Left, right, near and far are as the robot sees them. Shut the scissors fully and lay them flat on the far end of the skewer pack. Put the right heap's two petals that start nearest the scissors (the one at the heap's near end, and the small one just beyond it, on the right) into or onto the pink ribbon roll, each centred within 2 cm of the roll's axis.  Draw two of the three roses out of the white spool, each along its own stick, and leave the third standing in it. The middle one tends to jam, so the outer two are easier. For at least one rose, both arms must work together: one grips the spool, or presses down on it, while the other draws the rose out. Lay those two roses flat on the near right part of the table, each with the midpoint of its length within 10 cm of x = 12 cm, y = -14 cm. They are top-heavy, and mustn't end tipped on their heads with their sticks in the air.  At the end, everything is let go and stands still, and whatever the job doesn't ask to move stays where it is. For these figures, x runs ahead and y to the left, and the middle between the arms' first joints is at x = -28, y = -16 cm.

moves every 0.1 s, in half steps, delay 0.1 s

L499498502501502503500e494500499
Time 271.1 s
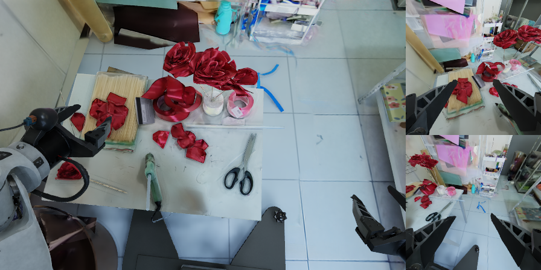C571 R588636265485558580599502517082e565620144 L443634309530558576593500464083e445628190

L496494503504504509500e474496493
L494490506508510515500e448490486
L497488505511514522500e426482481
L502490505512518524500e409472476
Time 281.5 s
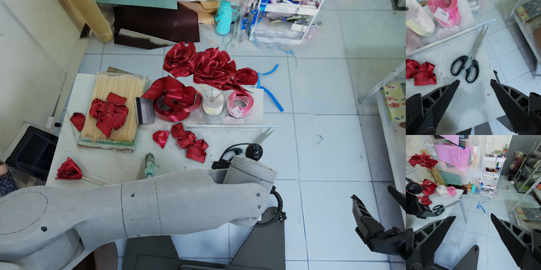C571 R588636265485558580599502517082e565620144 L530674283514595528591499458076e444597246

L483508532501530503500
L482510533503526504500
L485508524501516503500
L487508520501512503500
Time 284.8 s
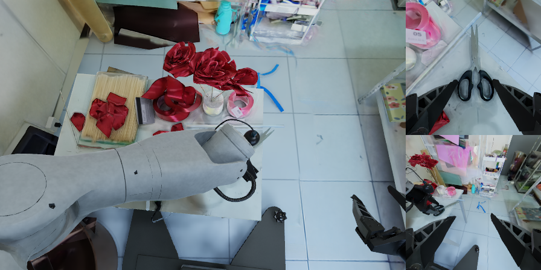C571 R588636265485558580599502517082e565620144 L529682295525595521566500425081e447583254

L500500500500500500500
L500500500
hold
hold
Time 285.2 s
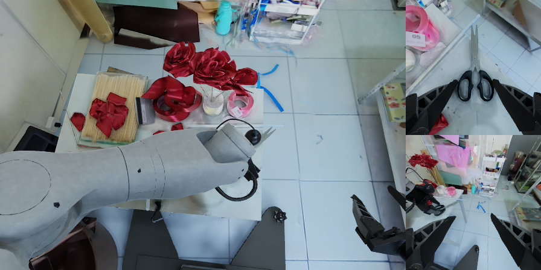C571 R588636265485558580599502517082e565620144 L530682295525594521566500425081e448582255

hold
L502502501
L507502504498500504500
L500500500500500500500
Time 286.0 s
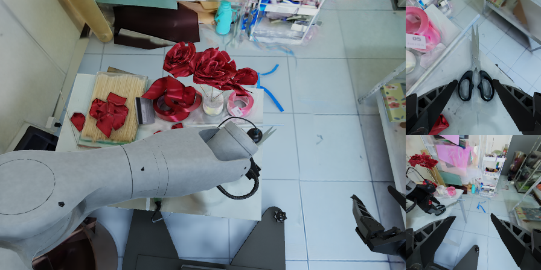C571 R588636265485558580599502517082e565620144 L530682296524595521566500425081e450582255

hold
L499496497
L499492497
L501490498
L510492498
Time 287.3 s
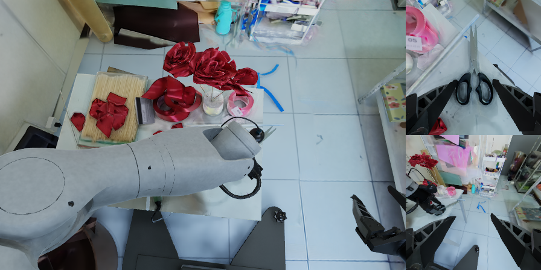C571 R588636265485558580599502517082e565620144 L532683296524595521566500425081e452581256

L501512498
L501512498
L500500500
L500500500
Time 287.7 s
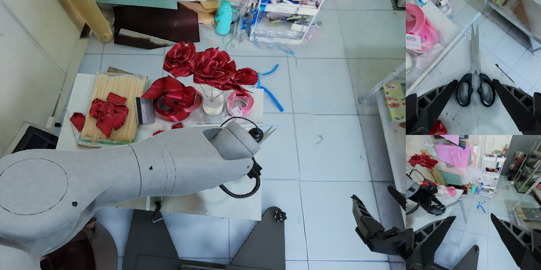C571 R588636265485558580599502517082e565620144 L531684297524595521566500425081e453581255

hold
hold
hold
L499498502502498501460
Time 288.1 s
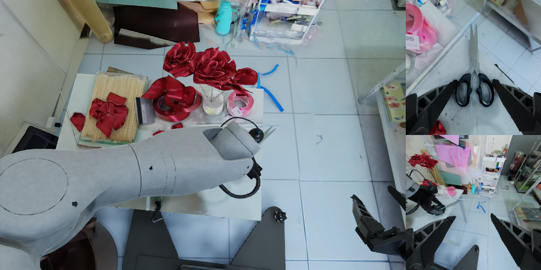C571 R588636265485558580599502517082e565620144 L532684297524595521566500425081e453581255

L499498502500498500460
L502498496500500500472
L504498497500500500478
L501478494500500500478
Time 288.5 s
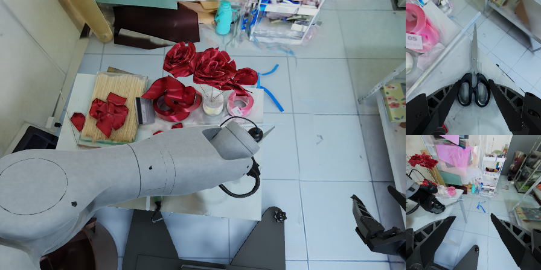C571 R588636265485558580599502517082e565620144 L531684297523595521566500425062e452581256

L501456489500500500478
L500446491
L499448493
L500468496
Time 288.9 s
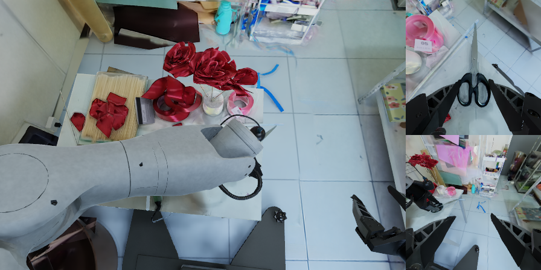C571 R588636265485558580599502517082e565620144 L530676295523595521567501425062e449578256

L503488499
hold
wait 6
L493472496501490498490
L485444494502480496490
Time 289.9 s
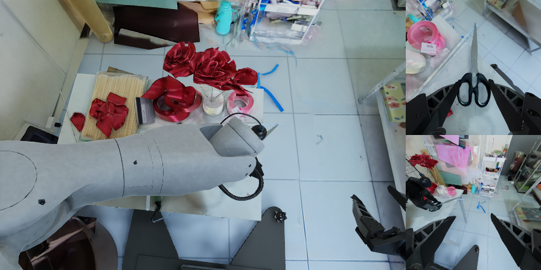C571 R588636265485558580599502517082e565620144 L530673295523595522568501426062e446576256

L465434486501472494490
L443438474500464491490
L430458474498466492490
L430474478498470495490
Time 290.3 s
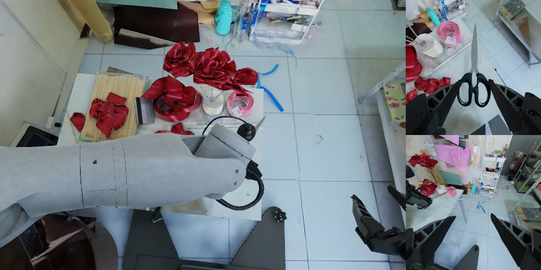C571 R588636265485558580599502517082e565620144 L522661290522594527582497443062e435573255

L443484488500476496490
L444490490498476495490
L432494495498470495490
L442496498500476496490
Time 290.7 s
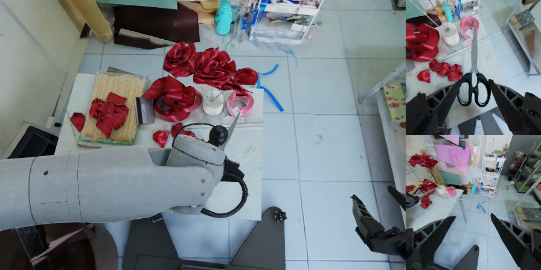C571 R588636265485558580599502517082e565620144 L510658288520593531592493461062e424572250

L444498506500476496490
L435498515500470496490
L445500514499476497490
L448500520499478497490
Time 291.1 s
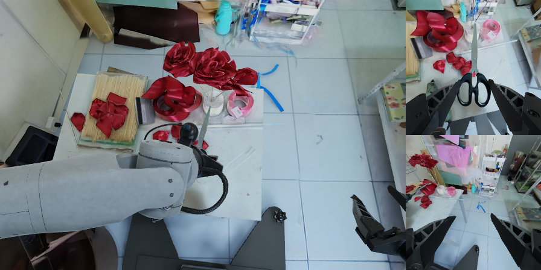C571 R588636265485558580599502517082e565620144 L498657290517592534597490479062e415572245

L444498533500472496490
L449500532502474496490
L447502540502474496490
L442504548502470496490
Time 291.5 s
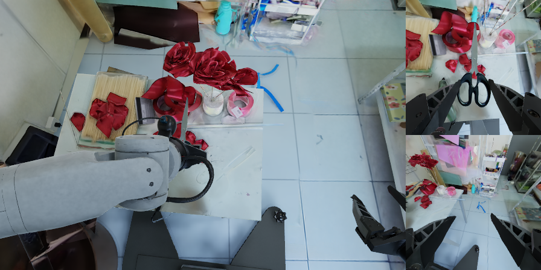C571 R588636265485558580599502517082e565620144 L489656295514592537599487495062e410571242

L444502549504472497490
L449502548501474498490
L447502556502472496490
L450500555504474497490
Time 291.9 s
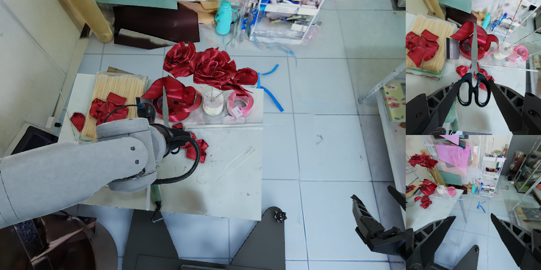C571 R588636265485558580599502517082e565620144 L479656304509591540598484514062e408571240

L451502553502472496490
L450502559502470496490
L455502555504474497490
L459502555504474497490
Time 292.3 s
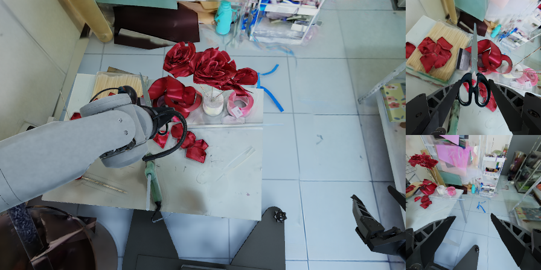C571 R588636265485558580599502517082e565620144 L470656315503590543593482532062e409571240

L456504561502470496490
L460502553504474497490
L460504553504474497490
L457504559503470495490
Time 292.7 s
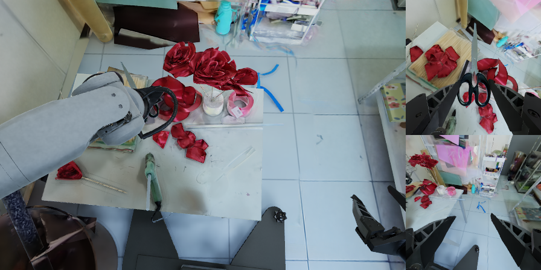C571 R588636265485558580599502517082e565620144 L462656325497589545585479549062e412573242

L464502551504474497490
L464504551505472496490
L460506558504466493490
L468504542504476497490
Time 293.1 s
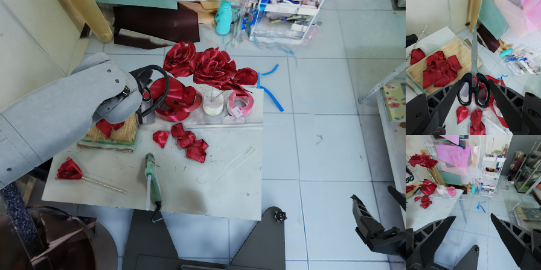C571 R588636265485558580599502517082e565620144 L455657336491588546572474564062e416574245

L476504537504476497490
L467506544504466493490
L464508546506460492490
L469512540506462492490
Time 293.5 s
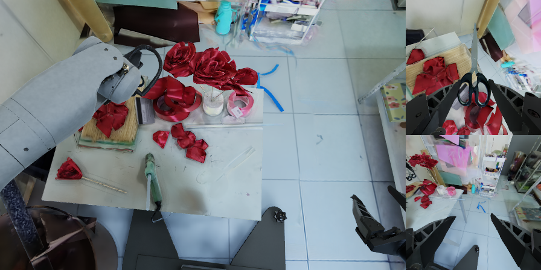C571 R588636265485558580599502517082e565620144 L450657344484587546555469577062e423577248

L478518529505462491490
L477520522506462492490
L484534514506464492490
L487544507505464491490
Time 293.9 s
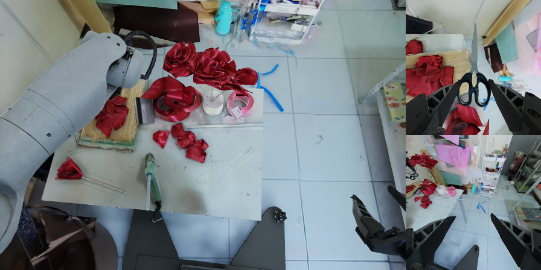C571 R588636265485558580599502517082e565620144 L445661350477586545530462588062e431580251

L493554501502470492490
L494560499503478495490
L493552496501486498490
L494542494498492499490
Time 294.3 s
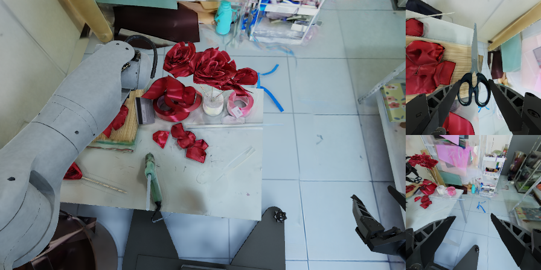C571 R588636265485558580599502517082e565620144 L445670351474586543512459590062e440585252

L494520499500496500514
L494508499499498502511
L493502501501500503508
L493500501
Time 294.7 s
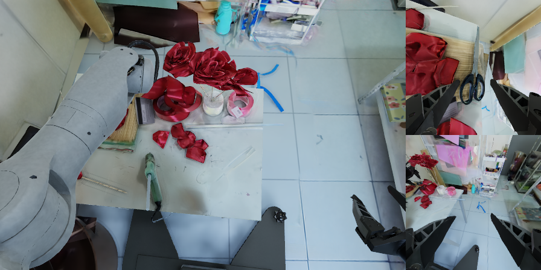C571 R588636265485558580599502517082e565620144 L445674351473587542510459591072e444587252

L493500501
L496500500
L503480490
L509460480
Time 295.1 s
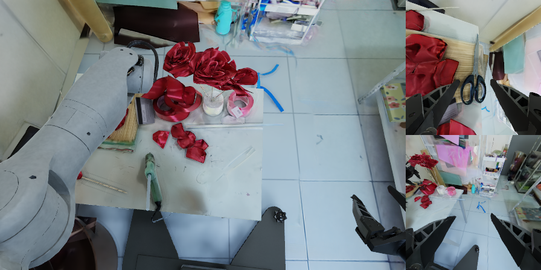C571 R588636265485558580599502517082e565620144 L445674350473587542510459591072e443587252

L513452480
L511450483
L507468490
L500486500e491504495
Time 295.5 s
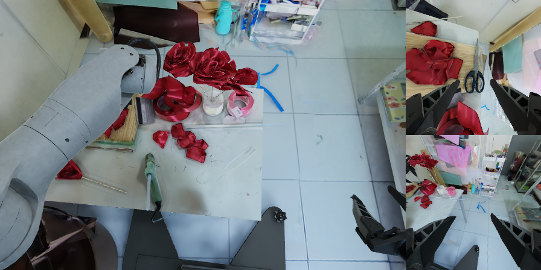C571 R588636265485558580599502517082e565620144 L447666346473587542510459591072e434584251

L498498499e500508496
L504504497
L504502497
hold
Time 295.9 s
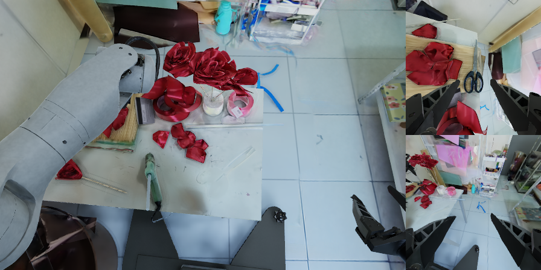C571 R588636265485558580599502517082e565620144 L447665346472586542510459591072e433585250

hold
hold
hold
R493500505502498501500e503502504
R474500523506490506500e507506513
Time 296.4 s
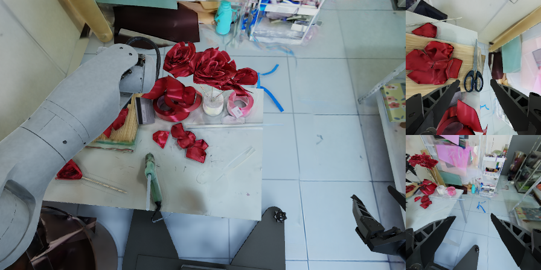C571 R588636266485558580599502517082e566621144 L447665346473586542510459591072e433585250

R446502546511482513500e514512528
R418500565516474517500e520516543
R396496576518466521500e524518556
R377492582521460525500e529518568
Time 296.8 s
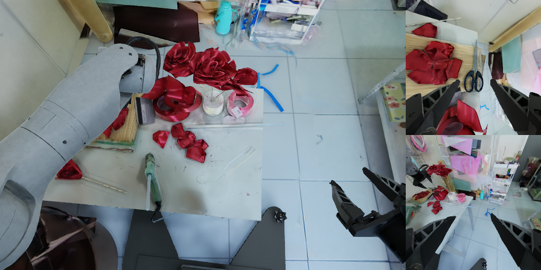C571 R574635276467548581594509532082e568623150 L447665346473586542510459591072e433585250

R363488581523458526500e534516577
R357486573523456526500e537510583
R360488563521456525500e539504589
R369496554517460523500e541498592
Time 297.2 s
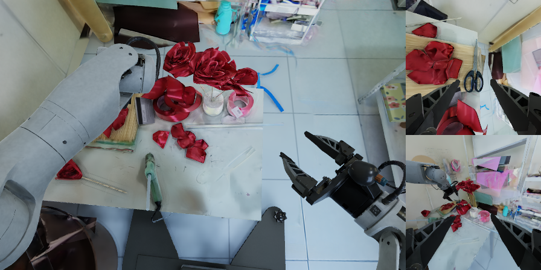C571 R546631291436525573577517562082e575625166 L447665346473586542510459591072e433585250

R385504545515464519500e541490592
R409516539510468515500e539482591
R435528536509474509500e539474589
R463536535507482504500e540468583
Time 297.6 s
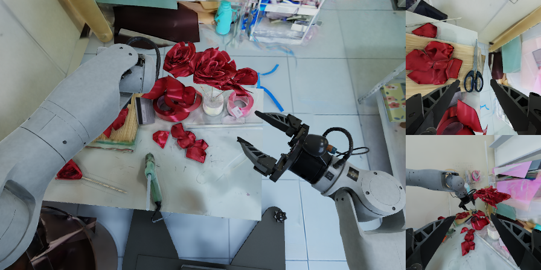C571 R524632300417507556556519581082e583622184 L447665346473586542510459591072e433585250

R493542535504490500500e538464573
R519544540504496497500e535460566
R542544541504500493500e531460557
R555540541504504488500e528462549
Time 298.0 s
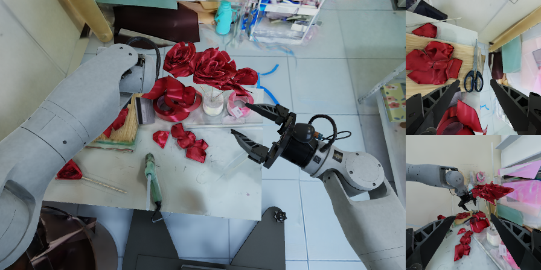C571 R523639308414503551550516585082e591615198 L447665346473586542510459591072e433585250

R562530538504508488500e525464538
R560522532505508491500e519470528
R551516523504506493500e513478523
R531510514501504494500e507486513
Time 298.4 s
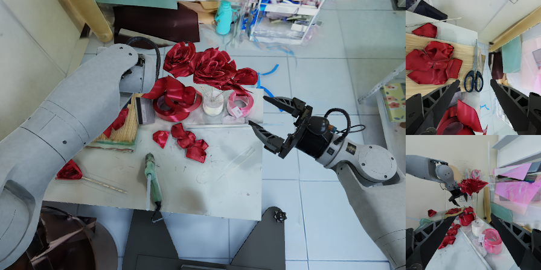C571 R535644315417506555555510583082e595609206 L447665346473586542510459591072e433585250

R512504507e503494506
hold
hold
hold
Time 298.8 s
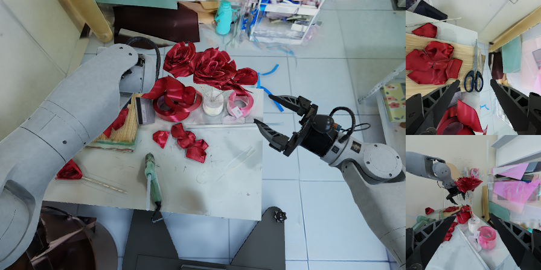C571 R537645316417508556556508582082e596608207 L447665346473586542510459591072e432585250

hold
R495500504502500501460 L506486489502506505500
R486502509502500501460 L511472476505512512500
R478502511500500500460 L519480469504522518460
R478502511500500500479 L521490466504528522460
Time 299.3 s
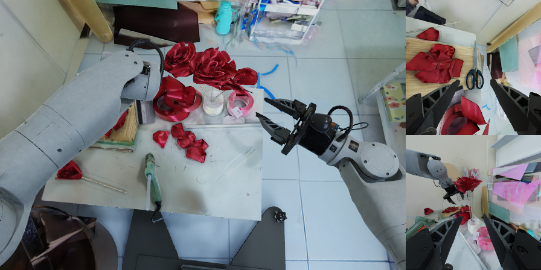C571 R536645317418507556557508582043e595608208 L449662343470584546518458589065e429584249

R480502512500500500491 L525502466503528524460
R480504512 L525508466501528523460
R480502512 L530510469501528523473
R478502511 L531510471504528522490
